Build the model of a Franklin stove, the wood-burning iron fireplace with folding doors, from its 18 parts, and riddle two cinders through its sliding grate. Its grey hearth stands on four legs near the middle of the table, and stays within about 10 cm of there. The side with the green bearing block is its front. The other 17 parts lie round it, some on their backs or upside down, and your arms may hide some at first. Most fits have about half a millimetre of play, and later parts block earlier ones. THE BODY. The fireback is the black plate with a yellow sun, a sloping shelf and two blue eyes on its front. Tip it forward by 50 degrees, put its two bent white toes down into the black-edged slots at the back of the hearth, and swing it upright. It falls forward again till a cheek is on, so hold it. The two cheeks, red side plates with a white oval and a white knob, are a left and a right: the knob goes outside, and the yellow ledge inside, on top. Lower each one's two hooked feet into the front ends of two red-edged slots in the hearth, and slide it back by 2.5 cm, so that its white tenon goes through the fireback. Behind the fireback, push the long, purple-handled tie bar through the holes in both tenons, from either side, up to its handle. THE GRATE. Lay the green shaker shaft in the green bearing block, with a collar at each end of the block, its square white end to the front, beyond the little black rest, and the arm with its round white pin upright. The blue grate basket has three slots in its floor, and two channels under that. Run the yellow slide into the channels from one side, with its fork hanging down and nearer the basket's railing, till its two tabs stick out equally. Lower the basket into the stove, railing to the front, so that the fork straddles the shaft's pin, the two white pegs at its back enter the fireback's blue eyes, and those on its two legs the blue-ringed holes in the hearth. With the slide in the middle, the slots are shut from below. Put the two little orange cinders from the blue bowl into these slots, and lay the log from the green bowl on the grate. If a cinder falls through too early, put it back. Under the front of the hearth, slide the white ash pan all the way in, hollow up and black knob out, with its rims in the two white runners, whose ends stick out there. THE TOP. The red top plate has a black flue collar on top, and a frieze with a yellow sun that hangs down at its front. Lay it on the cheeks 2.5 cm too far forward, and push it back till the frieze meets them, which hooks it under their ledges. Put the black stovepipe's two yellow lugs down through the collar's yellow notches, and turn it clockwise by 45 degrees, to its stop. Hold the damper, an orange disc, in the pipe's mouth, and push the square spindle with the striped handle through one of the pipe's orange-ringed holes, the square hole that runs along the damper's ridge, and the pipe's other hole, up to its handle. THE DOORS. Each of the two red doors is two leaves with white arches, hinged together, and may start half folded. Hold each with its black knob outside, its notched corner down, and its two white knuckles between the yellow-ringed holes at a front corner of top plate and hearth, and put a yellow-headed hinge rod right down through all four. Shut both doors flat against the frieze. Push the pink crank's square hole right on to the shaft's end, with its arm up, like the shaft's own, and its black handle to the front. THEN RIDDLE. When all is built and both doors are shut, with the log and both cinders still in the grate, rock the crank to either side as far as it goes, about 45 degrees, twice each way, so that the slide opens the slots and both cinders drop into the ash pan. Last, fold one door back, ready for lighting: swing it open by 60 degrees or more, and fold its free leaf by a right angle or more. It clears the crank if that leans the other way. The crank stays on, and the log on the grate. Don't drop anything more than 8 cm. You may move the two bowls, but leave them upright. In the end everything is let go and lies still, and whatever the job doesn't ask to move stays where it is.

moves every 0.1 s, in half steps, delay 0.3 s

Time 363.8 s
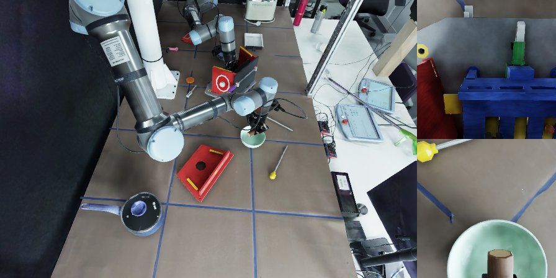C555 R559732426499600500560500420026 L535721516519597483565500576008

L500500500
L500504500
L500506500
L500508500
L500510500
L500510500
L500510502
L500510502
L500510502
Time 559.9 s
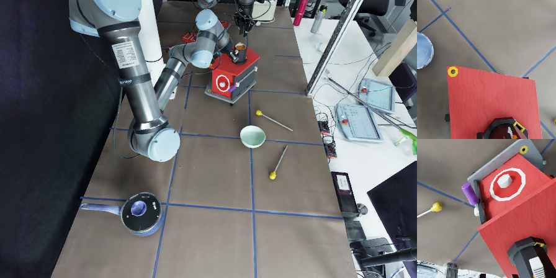C555 R532667491546579540452484586031 L545664535506600508569501428025

R516520455510516499500 L502526550510502499505
R516520455510516499500 L502526550510502499505
R516520453510514499500 L500526550510502499505
R516520453510514499500 L500526550510502499505
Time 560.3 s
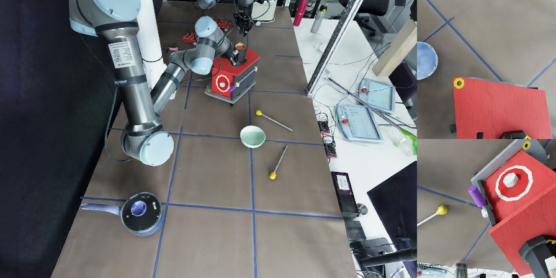C555 R534670485549577541460479589031 L546667541508599512568504427025

R516520453510514501500 L500526550510502499500
R516520453510514501500 L500526550508502497500
R516520453510514501500 L500526550508502497500
R516520453508514499500 L500526550508502497500
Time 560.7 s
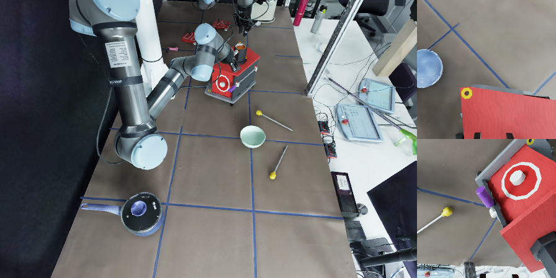C555 R536672480552575541465475590031 L546669547509598516567506426030

R516520453508514499500 L500524550510502499500
R516520455508512499500 L500524550510502499500
R516522455510512499500 L500524550510500499500
R516522455510510501500 L498524550508500499500
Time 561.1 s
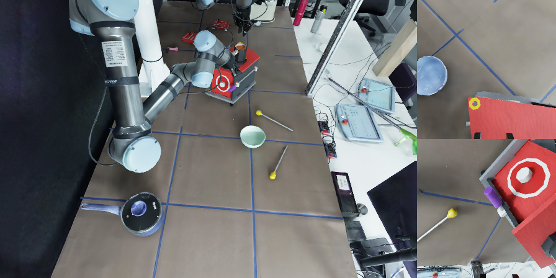C555 R537674475554574541470471591031 L547672552510598518567507426030

R516522453510510501500 L498524550508500499500
R516522453510510501500 L498524550508500499500
R516522453508510501500 L498524552508502499500
R516522455508510499500 L498522550508502499500
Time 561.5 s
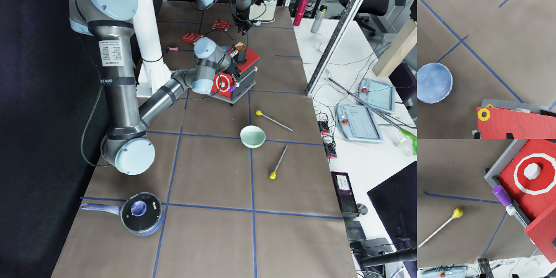C555 R539676470556572541474467591031 L547674558511597522566509426030

R516522455508510499500 L496522550508502499500
R516522455508508499500 L496522550508500499500
R516522455510508501500 L496522550508500499500
R516522455510508501500 L496522552508500499500
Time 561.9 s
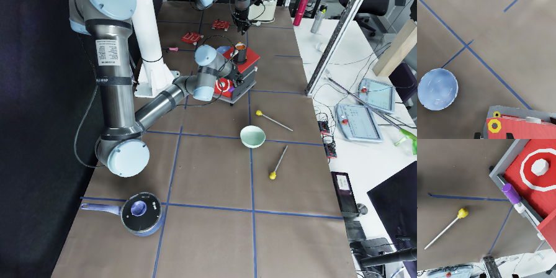C555 R540679464557570542478464591031 L547676563511596524566511426030

R516522455510508501500 L496522552508500499500
R516524455510508501500 L496522552508500499500
R516524453510508501500 L496520552508500499500
R516524455508508501500 L496520550508500499500
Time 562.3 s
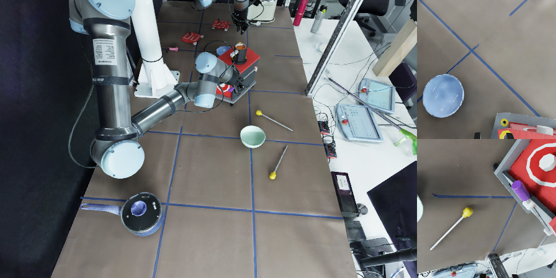C555 R542681460559569543481461590031 L546678568512596527566513426030

R516524455508506501500 L496520550506500500500
R516524455508506501500 L494520551506500501500
R516524455510506499500 L494520551506500501500
R516524455510506499500 L494520553506500501500
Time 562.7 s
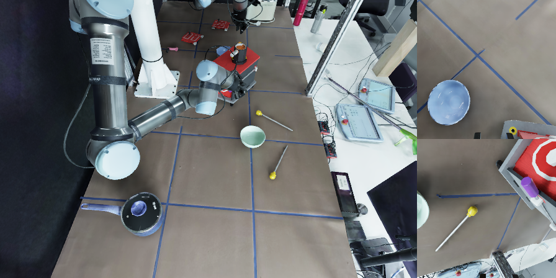C555 R544684454560567544484456588031 L546681574512595530566515426030

R516524455510506501500 L496520552506500500500
R516524456510506501500 L496518552506500500500
R518524456510506501500 L496518552506500500500
R518524456510506501500 L496518552506502500500
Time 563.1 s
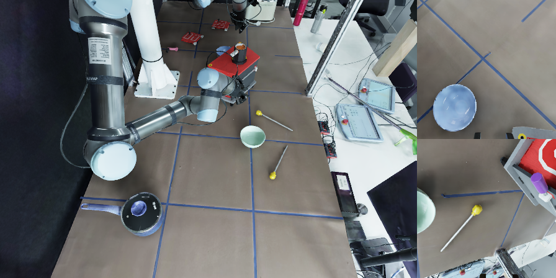C555 R546686449561565545486453587031 L545683580512594532565516426030

R518526456510506501500 L496518552506502500500
R518526456510506501500 L496518552506502500500
R518526456510506501500 L494518551506500500500
R518526456510506501500 L494518551
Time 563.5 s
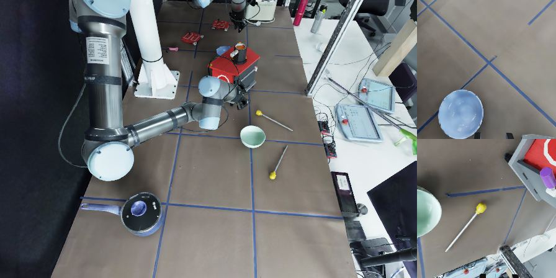C555 R548689444562563547488449585031 L545685586513593534565518426030

R518526456510506501500 L494518551506500500500
R518526456510506501500 L494518551
R518524456510506501500 L494518551506502501500
R519524458510506501500 L494518551
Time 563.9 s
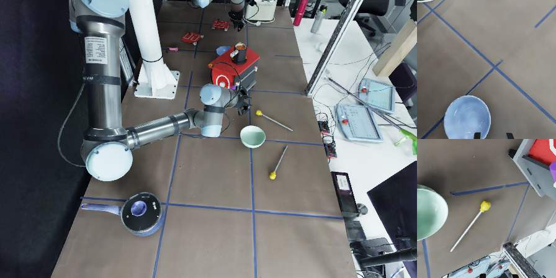C555 R550692440562562548490445583031 L544687591513593536565519426030

R519524458508506501500 L494518551
R519524458508506501500 L494518551504500500500
R519524458508506501500 L494516551504500500500
R519524458510506501500 L496516552
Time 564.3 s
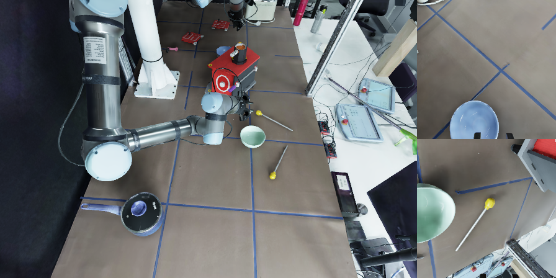C555 R552695435563560549492442581031 L544689597513592537564521426030

R518524456510506501500 L496516552504500500500
R518524456510506501500 L496516552
R518524456510506501500 L496514552504502500500
R519524458508506501500 L496514552
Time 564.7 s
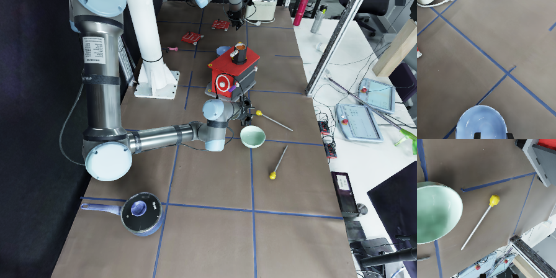C555 R553697431564558550494439579031 L543691602513591538564522426030

R519524458508506501500 L496514552504502502500
R519522458508506501500 L496514552
R518522456508506501500 L494514553
R518522456508506501500 L494514553504502502500
